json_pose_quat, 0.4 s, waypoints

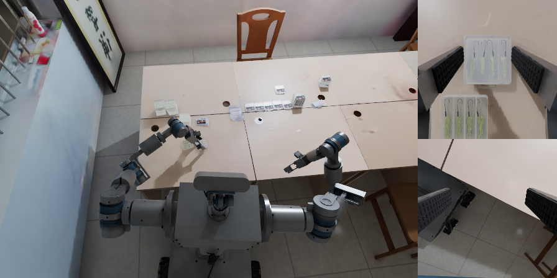R 341 -411 195, 22 4 -97, 57 -82 9, 93. L 548 86 19, 15 -40 -90, -94 -35 0, 65. Camera -183 37 1388, 49 0 -87, 4 -100 2
{"right": {"position": [0.341, -0.411, 0.195], "rotation": [0.014, 0.947, 0.300, 0.114], "gripper": 0.093}, "left": {"position": [0.548, 0.086, 0.019], "rotation": [0.127, 0.802, -0.555, 0.180], "gripper": 0.065}}

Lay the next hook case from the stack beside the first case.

{"right": {"position": [0.344, -0.408, 0.197], "rotation": [0.014, 0.947, 0.301, 0.114]}, "left": {"position": [0.548, 0.087, 0.019], "rotation": [0.127, 0.800, -0.557, 0.181], "gripper": 0.079}}
